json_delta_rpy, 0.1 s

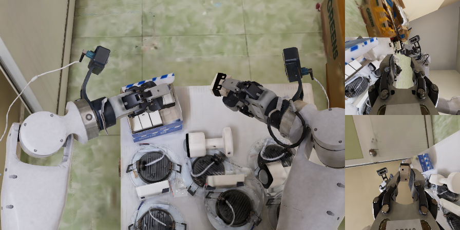R 551 -115 200, 59 72 -36, -17 -33 -93, 22. L 521 17 239, 48 -85 -19, -19 -32 93, 41. Camera 107 -15 1104, 39 1 -92, 3 -100 0

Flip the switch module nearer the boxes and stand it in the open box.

{"right": {"position": {"x": -0.6, "y": 8.1, "z": 9.2}, "rotation": {"roll": 4.7, "pitch": -2.6, "yaw": 1.3}, "grip": 0.00}, "left": {"position": {"x": 3.3, "y": -7.6, "z": -0.9}, "rotation": {"roll": -3.7, "pitch": 2.3, "yaw": -1.9}, "grip": 0.32}}
